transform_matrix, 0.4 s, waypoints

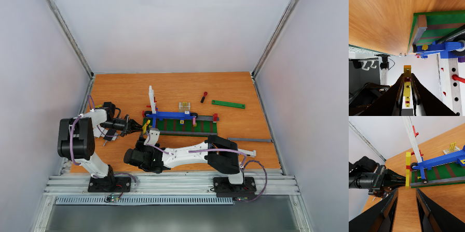R 197 129 155, 90 21 -38, 4 -91 -42, 34. L 260 166 105, 2 -90 -44, 100 -2 10, 12. Camera -173 -9 944, 52 0 -85, 0 -100 0
right matrix: 0.433 0.038 0.901 0.197 -0.365 -0.906 0.213 0.129 0.824 -0.421 -0.378 0.155; gripper: 0.034
left matrix: 0.097 0.995 0.022 0.260 0.441 -0.023 -0.897 0.166 -0.892 0.097 -0.441 0.105; gripper: 0.012

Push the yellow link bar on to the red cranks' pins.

right matrix: 0.434 0.038 0.900 0.197 -0.369 -0.904 0.216 0.129 0.822 -0.426 -0.378 0.155
left matrix: 0.097 0.995 0.019 0.264 0.429 -0.024 -0.903 0.166 -0.898 0.096 -0.429 0.111; gripper: 0.000
